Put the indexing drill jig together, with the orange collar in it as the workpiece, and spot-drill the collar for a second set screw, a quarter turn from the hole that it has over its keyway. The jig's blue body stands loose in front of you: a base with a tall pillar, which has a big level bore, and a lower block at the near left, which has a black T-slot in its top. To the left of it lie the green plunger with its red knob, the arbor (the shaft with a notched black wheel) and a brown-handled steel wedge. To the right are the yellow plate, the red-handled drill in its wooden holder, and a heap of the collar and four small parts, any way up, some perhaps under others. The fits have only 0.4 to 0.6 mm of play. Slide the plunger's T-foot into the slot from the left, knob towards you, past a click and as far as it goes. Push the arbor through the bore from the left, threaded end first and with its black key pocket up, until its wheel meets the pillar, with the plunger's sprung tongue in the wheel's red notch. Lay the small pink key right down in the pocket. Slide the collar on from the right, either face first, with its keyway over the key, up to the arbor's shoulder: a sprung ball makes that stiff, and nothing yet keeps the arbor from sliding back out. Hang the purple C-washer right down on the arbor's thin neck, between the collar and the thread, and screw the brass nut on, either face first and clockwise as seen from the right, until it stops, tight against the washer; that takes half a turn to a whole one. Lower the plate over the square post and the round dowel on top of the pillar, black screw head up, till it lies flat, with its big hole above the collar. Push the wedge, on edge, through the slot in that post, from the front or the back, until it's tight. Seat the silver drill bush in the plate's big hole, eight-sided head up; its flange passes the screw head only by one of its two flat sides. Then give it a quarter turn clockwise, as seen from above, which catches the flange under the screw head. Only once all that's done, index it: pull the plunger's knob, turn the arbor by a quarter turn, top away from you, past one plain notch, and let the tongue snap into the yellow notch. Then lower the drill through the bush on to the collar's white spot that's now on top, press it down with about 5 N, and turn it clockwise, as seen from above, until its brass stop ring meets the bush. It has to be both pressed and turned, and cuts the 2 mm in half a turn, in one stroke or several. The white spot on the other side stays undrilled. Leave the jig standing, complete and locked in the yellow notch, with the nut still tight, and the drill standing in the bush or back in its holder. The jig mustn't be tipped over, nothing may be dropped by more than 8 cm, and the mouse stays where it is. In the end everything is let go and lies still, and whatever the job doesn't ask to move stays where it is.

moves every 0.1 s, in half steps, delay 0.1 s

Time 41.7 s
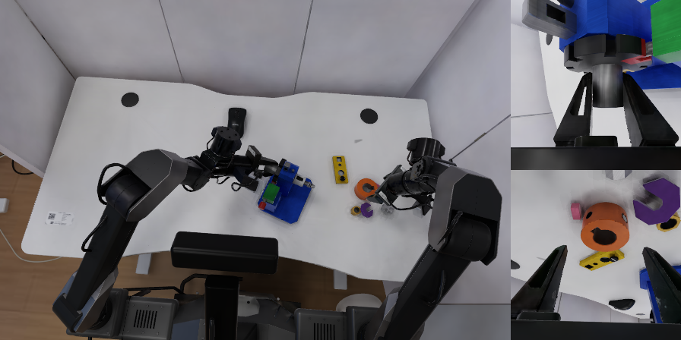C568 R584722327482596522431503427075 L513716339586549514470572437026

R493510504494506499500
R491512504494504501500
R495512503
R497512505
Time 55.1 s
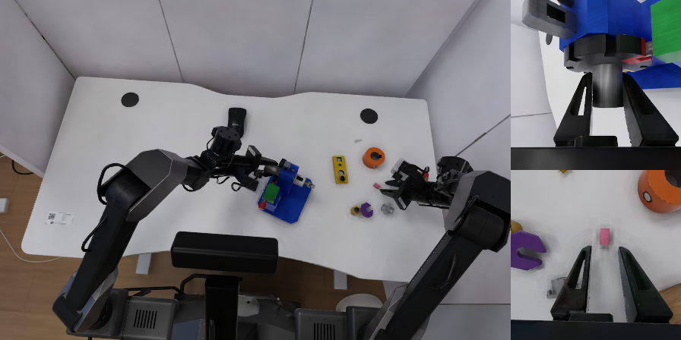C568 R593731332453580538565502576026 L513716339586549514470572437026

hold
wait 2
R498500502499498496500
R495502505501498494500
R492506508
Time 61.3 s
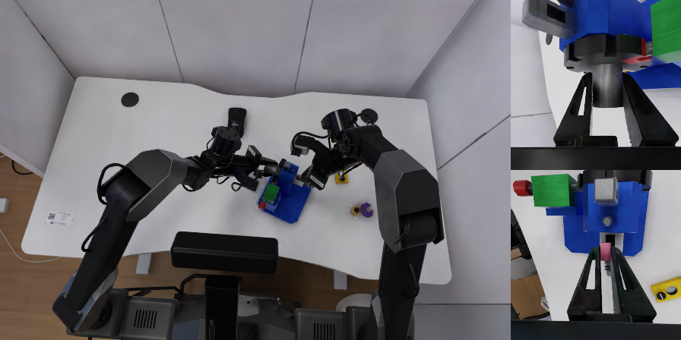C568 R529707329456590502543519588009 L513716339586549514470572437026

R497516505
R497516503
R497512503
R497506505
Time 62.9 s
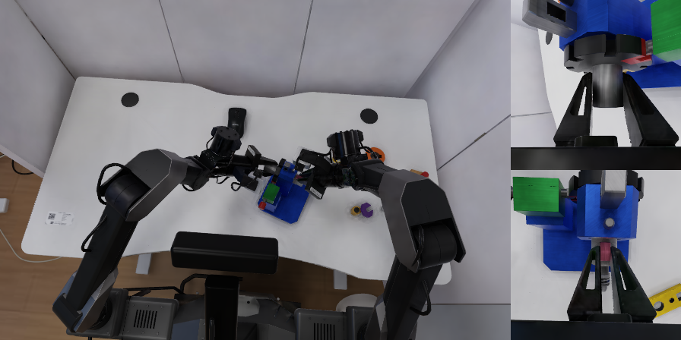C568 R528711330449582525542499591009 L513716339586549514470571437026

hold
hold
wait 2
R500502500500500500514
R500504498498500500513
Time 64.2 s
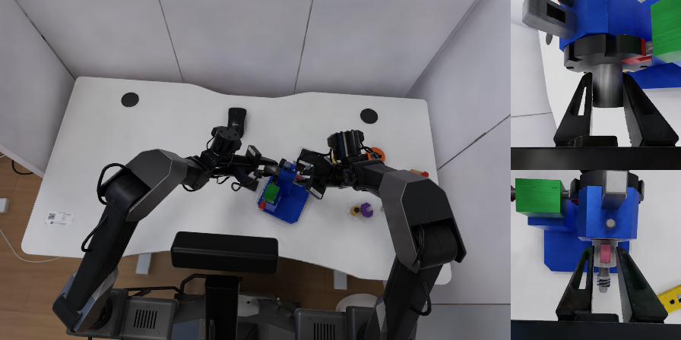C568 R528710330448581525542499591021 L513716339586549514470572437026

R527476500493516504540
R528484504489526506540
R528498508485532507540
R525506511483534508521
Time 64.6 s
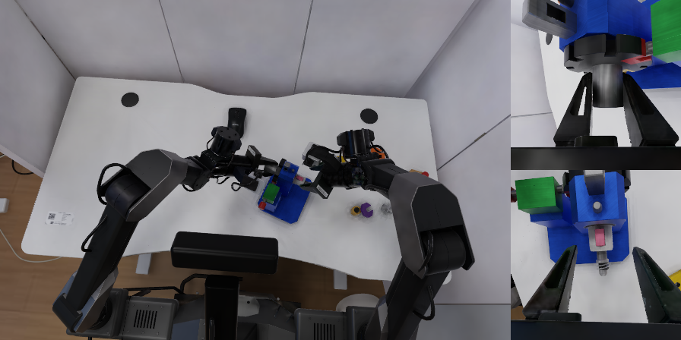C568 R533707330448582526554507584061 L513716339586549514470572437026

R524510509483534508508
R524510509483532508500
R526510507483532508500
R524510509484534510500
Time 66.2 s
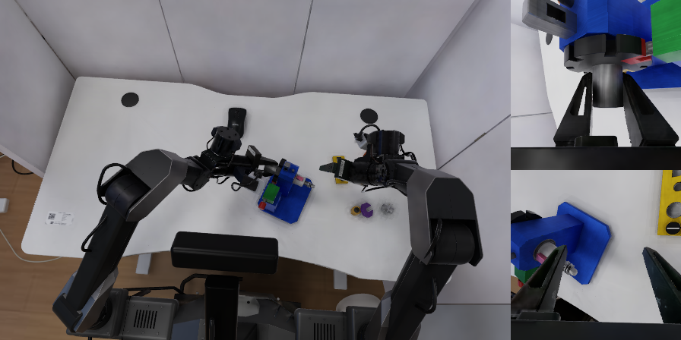C568 R551713336455582534586551491075 L513716339586549514470572437026

R525506513486534511500
R526506515488534511500
R525506513488534511500
R527506510486534511500
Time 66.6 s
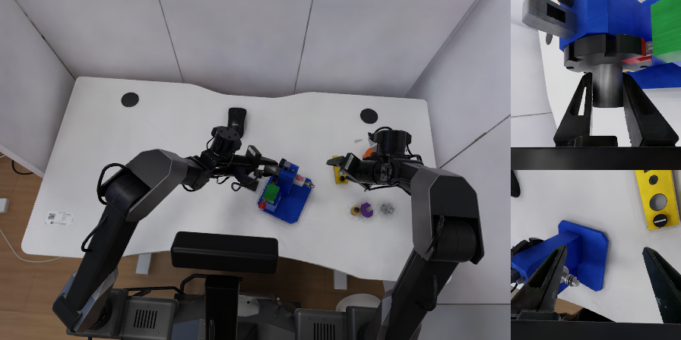C568 R556714338456582537576556465075 L513716339586549514470572437026

R527508510486534511500
R527508512488534511500
R527508512488534511500
R527508512487534513500
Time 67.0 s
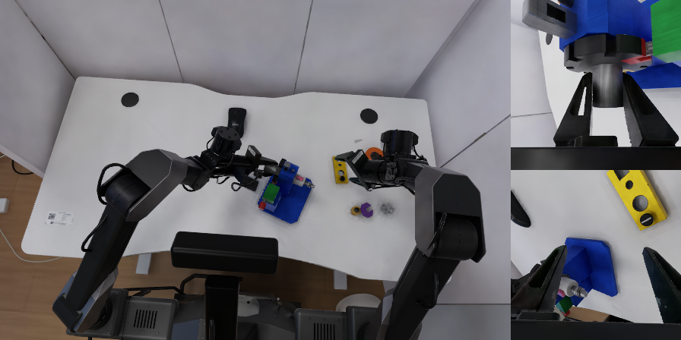C568 R560715339459582539559557443075 L513716339586549514470572437026

R525506513487534513500
R527508510488534513500
R525508511488534513500
R527508510488534513500
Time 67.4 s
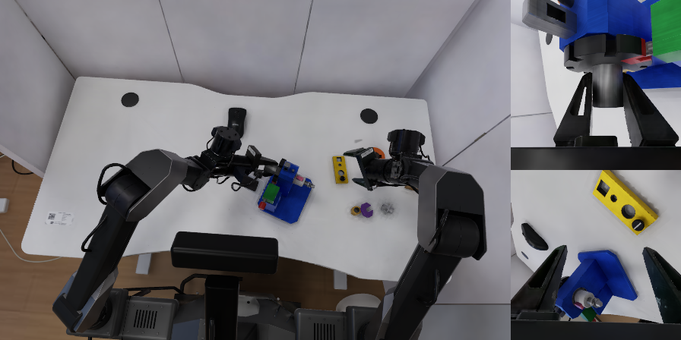C568 R565717341461582542537555425075 L513716339586549514470572437026

R527508510488534513500
R527506512488534513500
R527508512488534513500
R527508512488534513500
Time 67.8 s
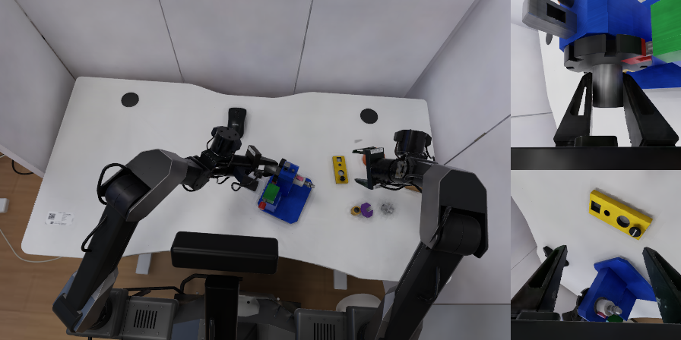C568 R570718343463582543511550414075 L513716339586549514470572437026

R527508510488534513500
R527508512490534512500
R529508512490534512500
R529508512490534512500
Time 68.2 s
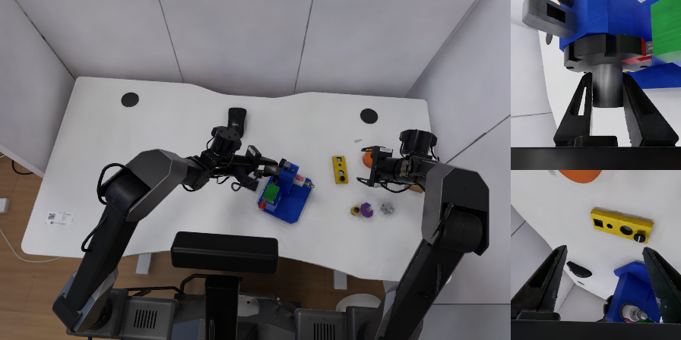C568 R574720345465582545484542411075 L513716339586549514470572437026

R529508512491534514500
R529508510491534514500
R529508510491534514500
R529508510491534514500
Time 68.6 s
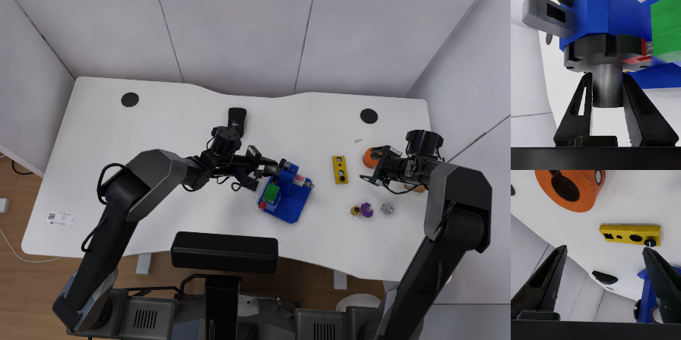C568 R579721346468582547458532415075 L513716339586549514470572437026

R527506512491534514500
R527508512491534514500
R527508512491534514500
R529508510491534514500
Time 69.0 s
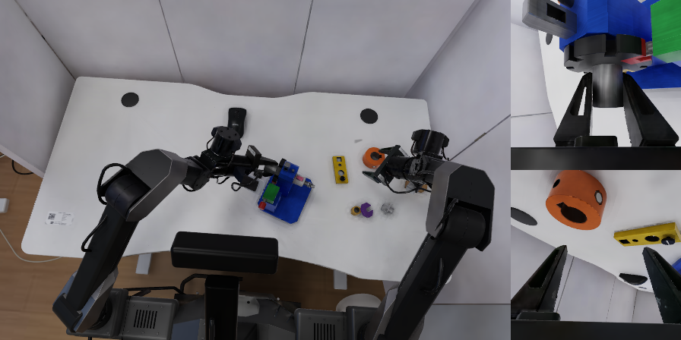C568 R584722348470582549435520427075 L513716339586549514470572437026

R529508510491534514500
R529508510491534514500
R527508510493532514500
R527510510493530514500
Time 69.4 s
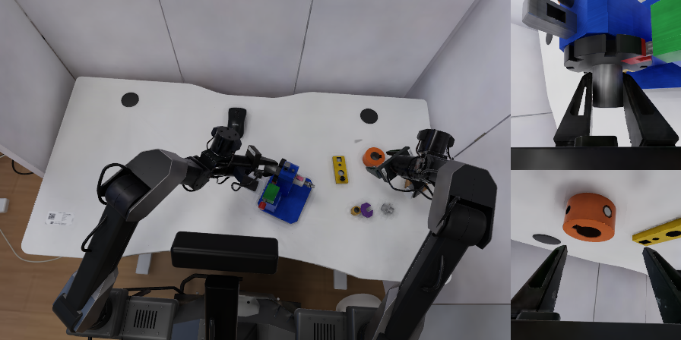C568 R589724350473582550417507444075 L513716339586549514470572437026

R518506508495518507500
R508508508498508502500
R500510510500506502500
R498516511498506502500
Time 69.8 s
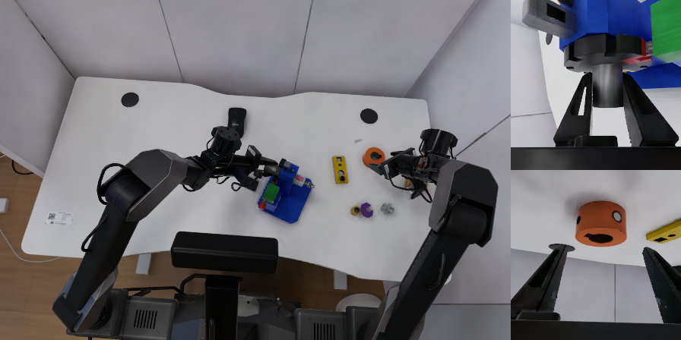C568 R591725351474582552411501454075 L513716339586549514470572437026

R499512506
R497510507
R496508511
R494510511
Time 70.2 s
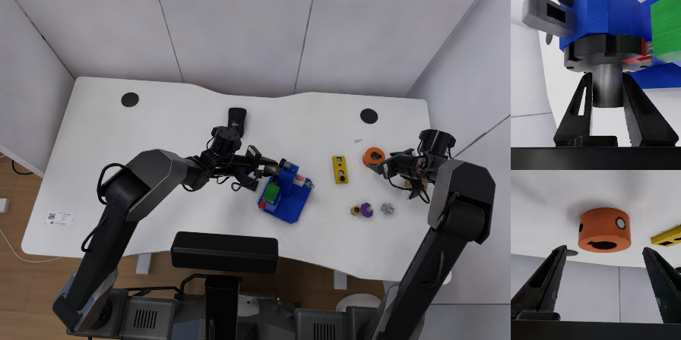C568 R592727352475582551410500456075 L513716339586549514470572437026

R495508507
R497504505
R497500505
R497500505
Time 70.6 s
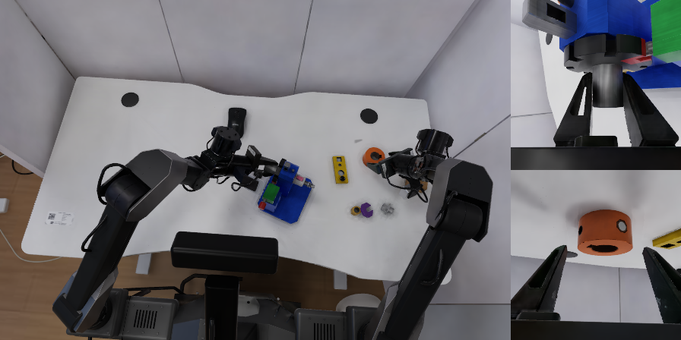C568 R591728353475582551410500456075 L513716339586549514470572437026

R497500505
hold
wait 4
R497508505
R494516510
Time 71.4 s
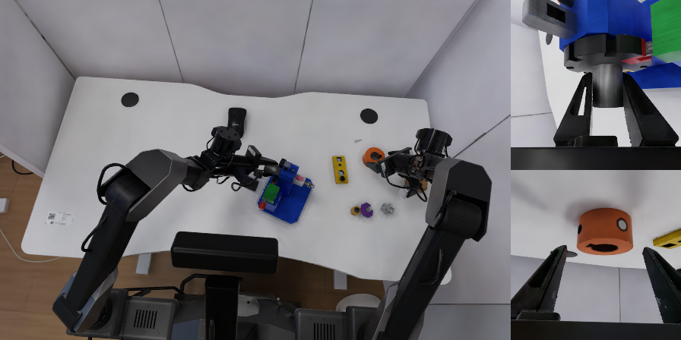C568 R591729353475582552410500456075 L513716339586549514470572437026

R492522512500498500500
R494520511
R496516509500496500500
R496512509
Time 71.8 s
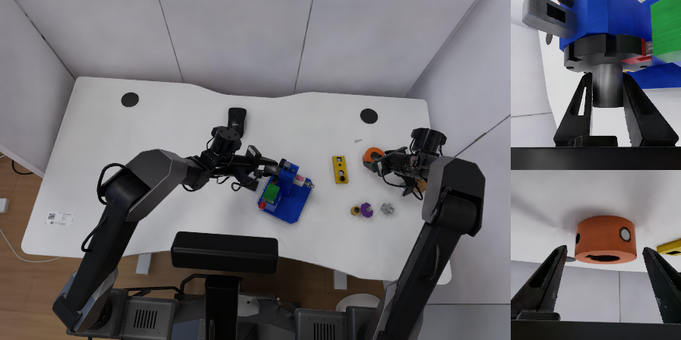C568 R590732356475582551410500456075 L513716339586549514470572437026

R495512507
R493512508
R493512508
R495508507
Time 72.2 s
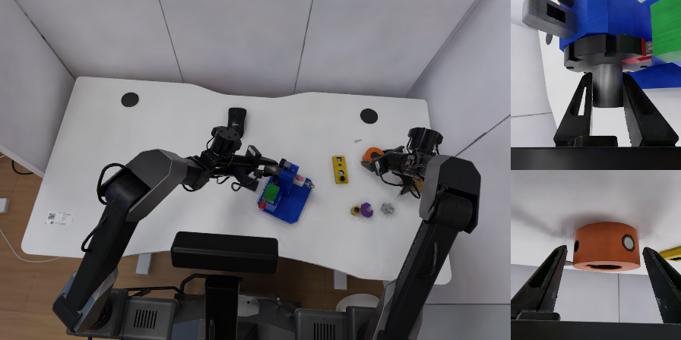C568 R589735357474582551411500455075 L513716339586549514470572437026

R498504502500498500474
R500502500500498500474
R500500500500500500485
R502500500500500500490
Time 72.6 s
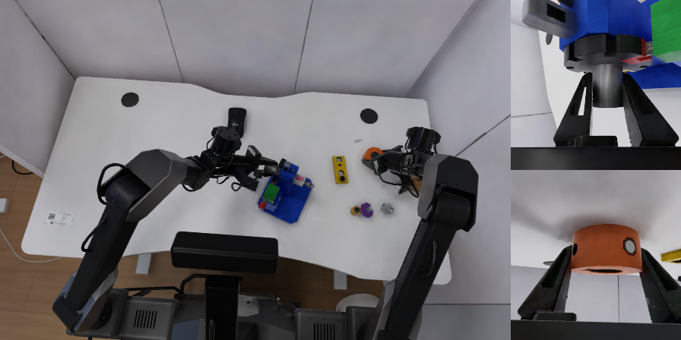C568 R589735358474582551411500454060 L513716339586549514470572437026

R500500498500500500490
R500500500500500500490
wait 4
R500486500
R500474500
R497460497506494499490
R496446499514488497490
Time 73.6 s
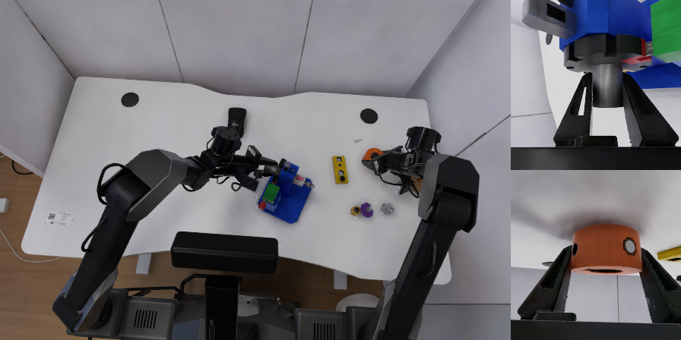C568 R588734357473582550411499454060 L513716339586549514470572437026

R490452492521482495490
R484466485525478494490
R483476479525476494490
R483478479525476494490
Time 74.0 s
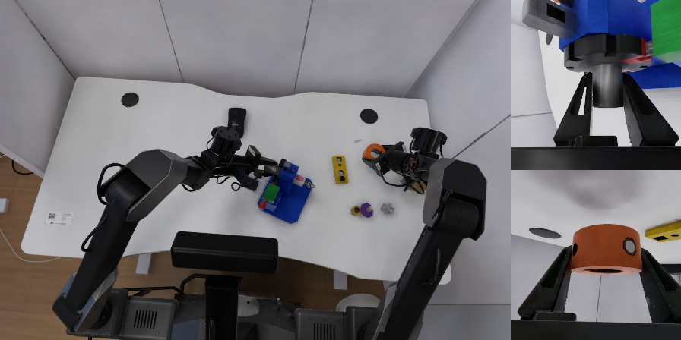C568 R585726356468575558420511442060 L513716339586549514470572437026

R482478482527474494490
R481480480527474494490
R483482479527476494490
R483482479527476494490
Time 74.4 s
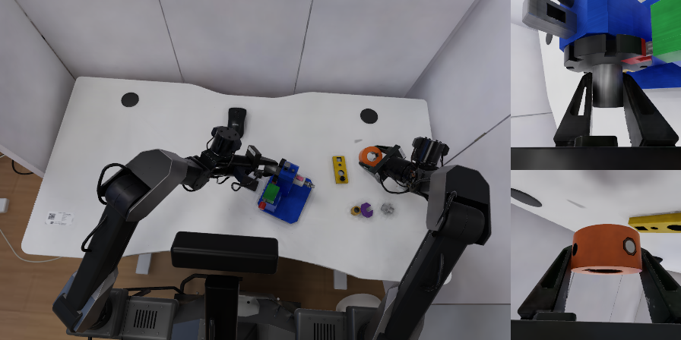C568 R580722353459565564433526430060 L513716339586549514470572437026

R481482480527476492490
R482482482527474492490
R482484482527474494490
R484486481527476494490
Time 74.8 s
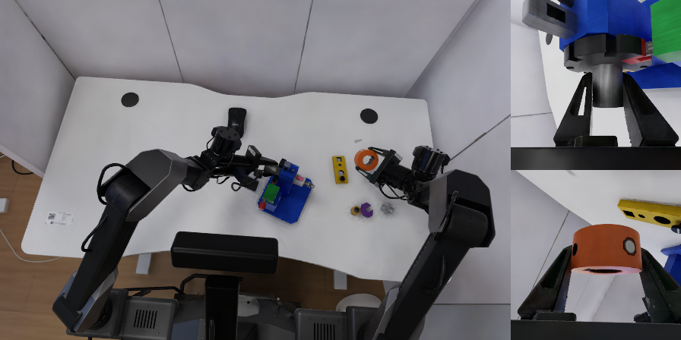C568 R576719349449554567449544426060 L513716339586549514470572437026

R483488479527476494490
R481490480525474494490
R482490482525474494490
R484490481525474494490
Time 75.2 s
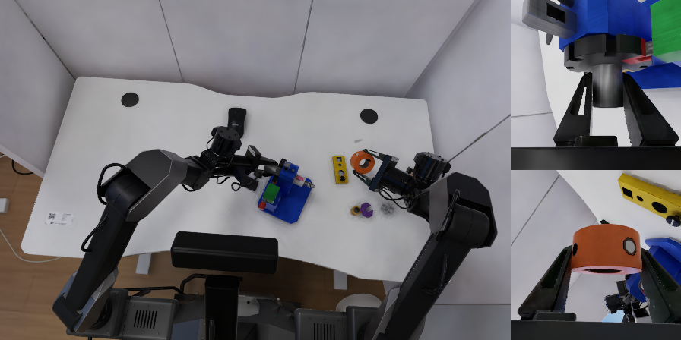C568 R571716346438544566467561428060 L513716339586549514470572437026

R484492481527476494490
R484492481527476494490
R481494480525474494490
R482494482525474494490
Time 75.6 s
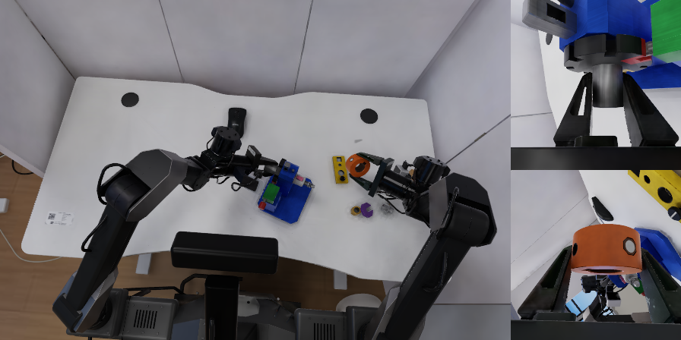C568 R567714342428534560484576437060 L513716339586549514470572437026

R480494482525474494490
R478494484525474494490
R478494484525474494490
R481494486525474494490
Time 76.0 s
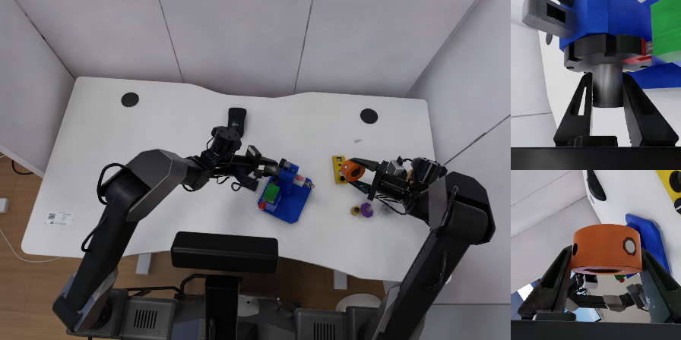C568 R563713338419528551499587451060 L513716339586549514470572437026

R479496486522476497490
R479496488522478497490
R481496488520478496490
R483496489518480496490
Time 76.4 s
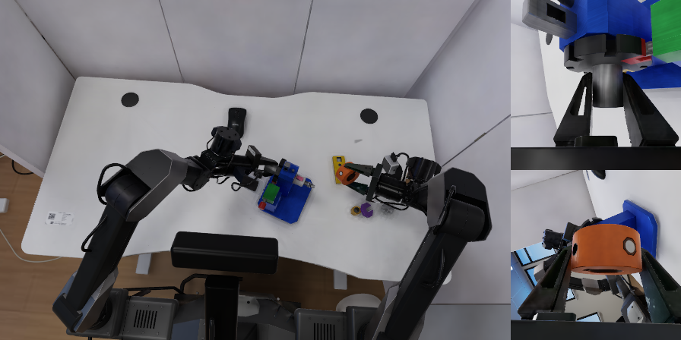C568 R559713334412523541510594469060 L513716339586549514470572437026

R486496491516482499490
R484498491516482499490
R484498491514482497490
R486498491514482497490
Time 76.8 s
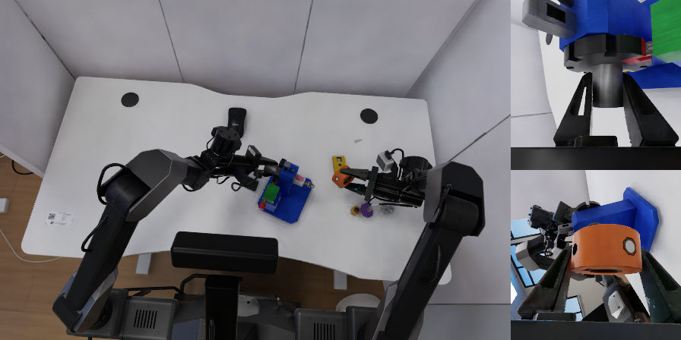C568 R556713332408522531517597484060 L513716339586549514470572437026

R486500491514482497490
R486504491514482497490
R483504489515480495490
R481502488517478494490
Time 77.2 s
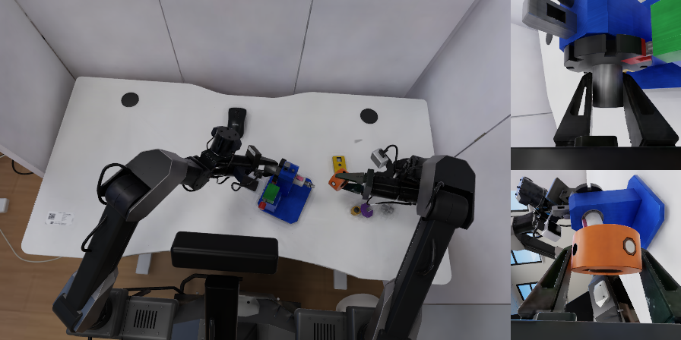C568 R553713329405521521522598499060 L513716339586549514470572437026

R479502486521476495490
R478502484521476495490
R478506484521474495490
R478504482523472495490
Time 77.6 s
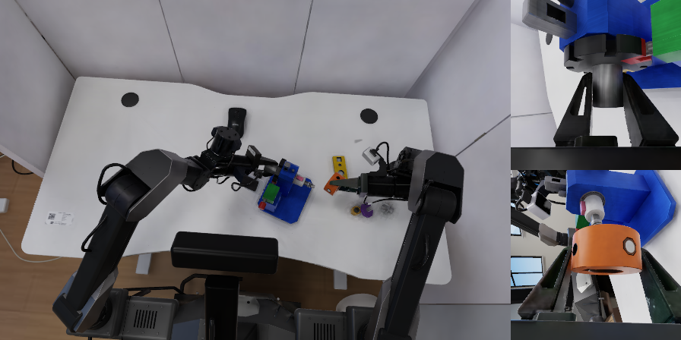C568 R549714326403523508524595520060 L513716339586549514470572437026

R478506484523472495490
R476508483525474492490
R472506494521478493490
R466502503518482496490
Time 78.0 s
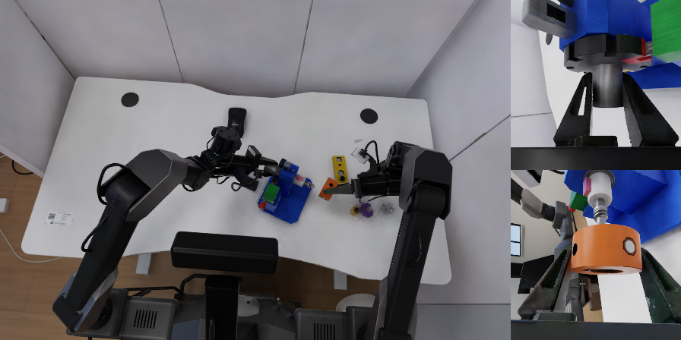C568 R545715323404527494523589540060 L513716339586549514470572437026

R466496512510490500490
R470496513
R478496513
R486496509
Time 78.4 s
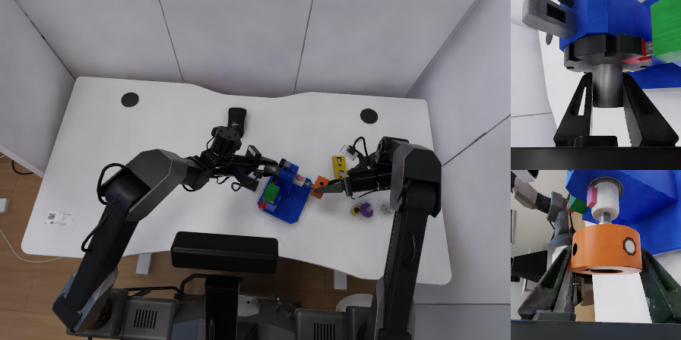C568 R539715324405529490521586546060 L513716339586549514470572437026

R487496507
R487498505
R484496503
R482496504
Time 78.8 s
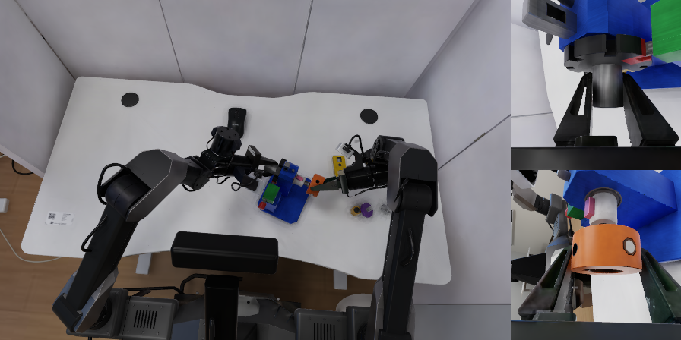C568 R537716326405529490521586547060 L513716339586549514470572437026

R482496504
R488496501
R494496499
R498496498
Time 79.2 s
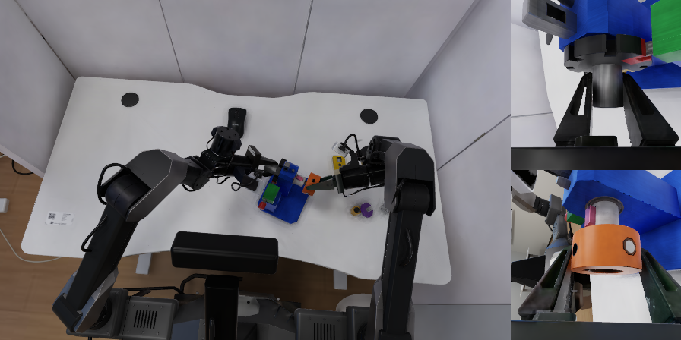C568 R534716326405529490521586547060 L513716339586549514470572437026

R498496500
R498496500
R498496500
R500496500
hold
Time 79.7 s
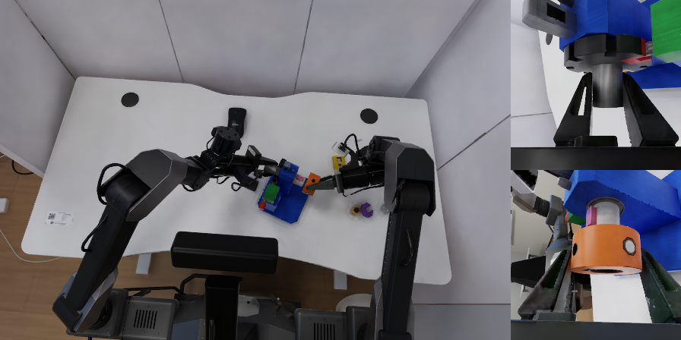C568 R534715326405529490521586547060 L513716339586549514470572437026

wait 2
R498502498501498494490
R495506495502496489490
R495502495503496493490
R497500497
